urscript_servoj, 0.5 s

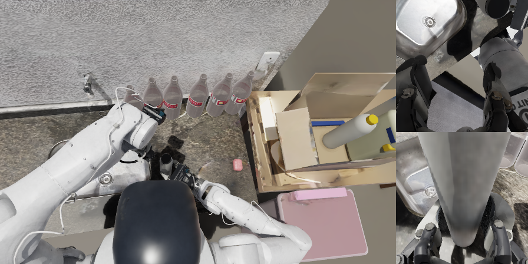R joints 94 29 -129 -133 -51 2 7, 331 -45 101, 59 79 -20, 80 -60 1, 51. L joints 103 80 -139 -90 -71 11 -80, 331 37 355, 1 -1 -100, -59 -81 0, 65. Camera 102 -21 1194, 32 -15 -94, -8 -99 13
servoj([1.6468, 0.5020, -2.2483, -2.3128, -0.8890, 0.0295, 0.1141]) # right
rq_move(148) # right
servoj([1.7977, 1.4017, -2.4262, -1.5760, -1.2382, 0.1937, -1.3994]) # left
rq_move(117) # left

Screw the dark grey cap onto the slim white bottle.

rq_move(234) # right
servoj([1.6744, 1.2919, -2.3069, -1.5672, -1.2254, 0.0600, -1.5291]) # left
rq_move(116) # left
